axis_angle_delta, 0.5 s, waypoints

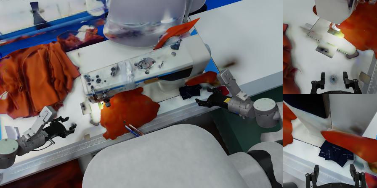R 268 -327 75, 64 32 -69, 38 -92 -8, 70. L 354 261 52, 35 -61 -72, -87 -50 0, 42. Camera 90 15 857, 33 -10 -94, -33 -94 -1

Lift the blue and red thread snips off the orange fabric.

right position: 2.1 15.5 -2.7; rotation: 0.33 -0.55 0.77 8.6
left position: 0.0 0.0 0.0; gripper: 4.3
